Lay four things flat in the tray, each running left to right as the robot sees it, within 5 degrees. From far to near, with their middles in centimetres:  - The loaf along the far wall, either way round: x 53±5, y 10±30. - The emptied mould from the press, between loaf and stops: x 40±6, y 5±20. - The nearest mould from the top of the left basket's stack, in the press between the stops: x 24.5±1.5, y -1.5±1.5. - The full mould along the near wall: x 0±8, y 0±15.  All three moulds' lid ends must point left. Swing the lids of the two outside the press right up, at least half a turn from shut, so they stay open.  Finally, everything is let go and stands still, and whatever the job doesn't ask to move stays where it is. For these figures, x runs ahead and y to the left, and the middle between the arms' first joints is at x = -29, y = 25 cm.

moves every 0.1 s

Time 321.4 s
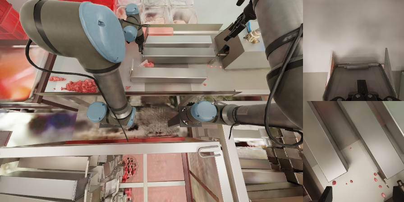C572 R612605387485598509549500587087 L483667414510600500499500600000

L509499500
L509499500
L509500500
L508500500
L506500500
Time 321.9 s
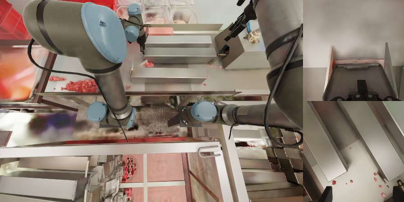C572 R612604386485598509549500587087 L486668414510600500499500600000

L503499500
L500499500
L497499500
L497499500
L498499500
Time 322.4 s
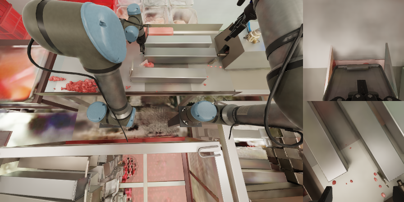C572 R612604386485598509549500587087 L486668414510600500499500600000

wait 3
L501500500
L502500500
L504500500
L505500500
L505500501
L503501500
